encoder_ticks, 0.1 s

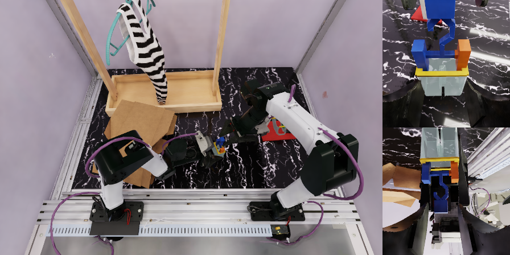R joints 20 91 78 -76 -28 93, 230 -103 184, -15 44 -88, -96 -29 2, 41. L joints -55 110 31 71 18 2, 223 -89 82, 30 -95 -11, -95 -31 1, 54. Camera -118 7 853, 51 2 -86, 0 -100 -2
2272,3088,2932,1185,1734,3102,41,1423,3296,2405,2860,2248,2070,54

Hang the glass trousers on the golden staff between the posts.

2277,3080,2918,1202,1738,3102,28,1423,3296,2405,2860,2248,2070,14
